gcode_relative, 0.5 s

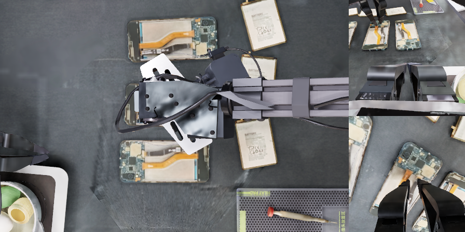R 5 -20 31, 3 -19 -98, -88 -48 7, 10. L -68 204 82, -9 -86 -49, -99 11 -1, 0. Camera -26 -17 865, 2 2 -100, 0 -100 -2

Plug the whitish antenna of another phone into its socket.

T1 G91 G1 X-5.5 Y-3.0 Z0.6 A0.7 B8.4 C44.6 S8.7
